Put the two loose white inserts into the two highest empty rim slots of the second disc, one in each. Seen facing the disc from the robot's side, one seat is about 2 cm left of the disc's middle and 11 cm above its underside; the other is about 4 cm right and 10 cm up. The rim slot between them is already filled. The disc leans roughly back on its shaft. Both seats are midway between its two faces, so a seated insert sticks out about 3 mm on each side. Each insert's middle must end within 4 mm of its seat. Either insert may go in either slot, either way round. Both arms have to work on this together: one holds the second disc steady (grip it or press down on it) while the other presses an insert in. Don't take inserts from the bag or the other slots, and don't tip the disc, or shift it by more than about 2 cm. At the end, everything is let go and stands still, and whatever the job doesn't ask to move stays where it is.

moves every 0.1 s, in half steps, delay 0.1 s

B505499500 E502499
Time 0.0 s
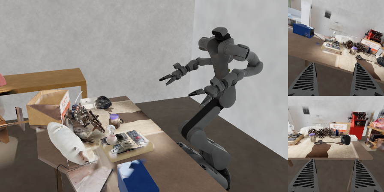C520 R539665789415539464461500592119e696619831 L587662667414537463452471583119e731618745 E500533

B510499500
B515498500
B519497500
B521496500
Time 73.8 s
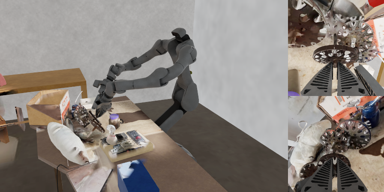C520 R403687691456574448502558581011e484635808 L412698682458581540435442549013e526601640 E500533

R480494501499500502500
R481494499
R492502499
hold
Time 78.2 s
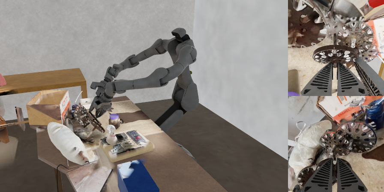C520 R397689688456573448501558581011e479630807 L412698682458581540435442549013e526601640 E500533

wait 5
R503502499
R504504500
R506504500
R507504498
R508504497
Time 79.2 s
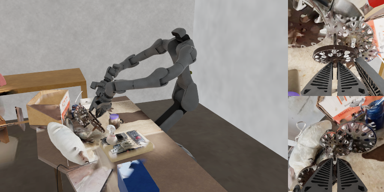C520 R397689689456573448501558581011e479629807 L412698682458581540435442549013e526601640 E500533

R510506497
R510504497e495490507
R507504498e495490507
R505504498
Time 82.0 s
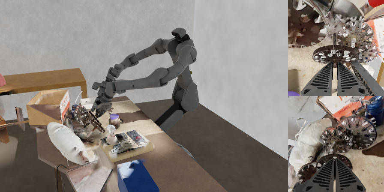C520 R401690688456573448501559581002e478628809 L412698682458581540435442549013e526601640 E500533

R496502500500500500505
R496502500500500500505
R498500499500500500505
R500498500500500500505
R494502498500500500505
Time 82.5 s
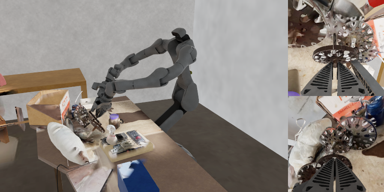C520 R400690688456573448501559581002e478628808 L412698682458581540435442549013e526601640 E500533

R493504497500500500505
R496502499500500500505
R499500502502500501505
R501500503502500501505
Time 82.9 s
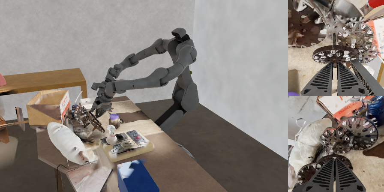C520 R400691687456573448501559581002e478628808 L412698682458581540435442549013e526601640 E500533

R501500503500502500505
R499500502500502500505
R499502504500500500505
R500500500500500500505
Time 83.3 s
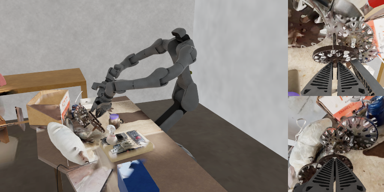C520 R400690687456573448501559581002e478628808 L412698682458581540435442549013e526601640 E500533

R500500500500500500505
R500500500500500500505
R500500500500500500505
R500500500500500500505
R500500500500500500505
R500500500500500500505
R500500500500500500505
R507496505500500500505
R514490508500500500506
R522476526500502500512
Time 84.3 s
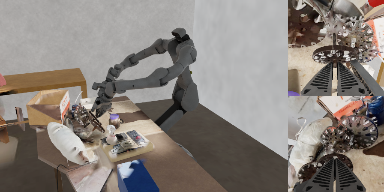C520 R402690687456573447500559581002e478627809 L412698682458581540435442549013e526601640 E500533

R531466540500502500511
R537466549500502500517 L501500498500500500524
R538466552500500500513 L501500498500500500524
R521480534500500500508e503480540 L500500500500500500521
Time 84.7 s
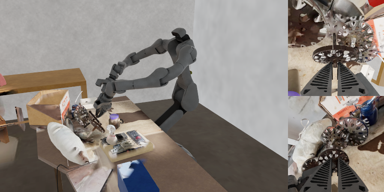C520 R408684694456573447500559581020e479626817 L412698682458581540435442549024e526601640 E500533

R504494517e498486516
R497498503 L502494494
R498496499 L506488490
L510480480
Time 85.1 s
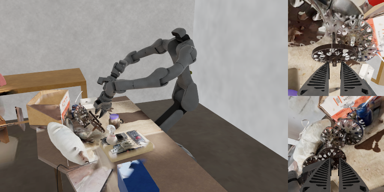C520 R410682697456573447500559581023e480624822 L413697683458581541436442550035e526601639 E500533

L511474477
Re490482504 L512472475
Re488478504 L511476477
R491488501 L509480478
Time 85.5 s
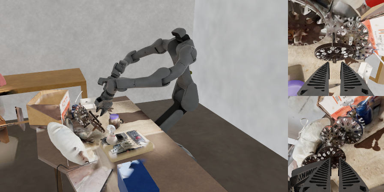C520 R411683697457573448501558581023e479623822 L416692681458581541436442550035e530599636 E500533

R494490500 L505488483
L504490484
L504488484
L502488484
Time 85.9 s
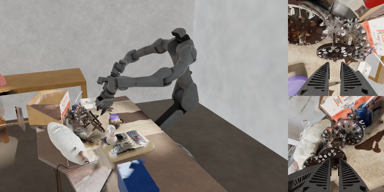C520 R410682697456573447500559581023e478621822 L417689679458581541436442550035e532599634 E500533

Re492482503 L501490486
Re490480503 L501490486
R492490499 L501490486
R494492498 L501490486
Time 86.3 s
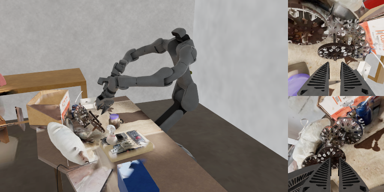C520 R410682697456573447501559581023e477619823 L419688678459581541436442550035e533598632 E500533

L499492487e506484491
L498494488e502486494
L494494489
L495496491
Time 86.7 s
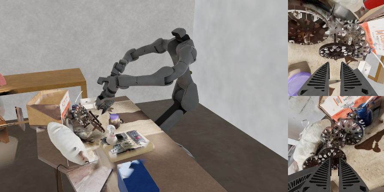C520 R410682697456573447501559581023e477619823 L419687677459582541435442550035e534596632 E500533

L495498491
L495498491
L495498491
L495498491
L495498491
L497498492
L498500495
hold
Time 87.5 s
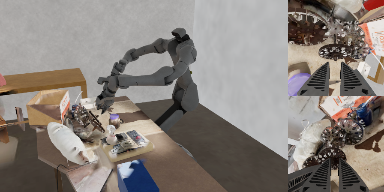C520 R410682697456573447501559581023e477619823 L419687677458581540435442550035e534596632 E500533

hold
hold
hold
hold
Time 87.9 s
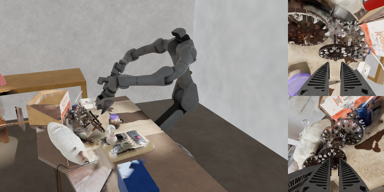C520 R410682697456573447501559581023e477619823 L419687677458581540435442549035e534596632 E500533

hold
hold
hold
hold
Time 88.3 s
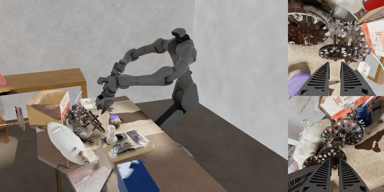C520 R410682697456573447501559581023e477619823 L419687677458581540435442549035e534596632 E500533

hold
hold
hold
hold
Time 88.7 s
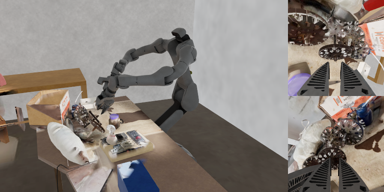C520 R410682697456573447501559581023e477619823 L419687677458581540435442549035e534596632 E500533

done
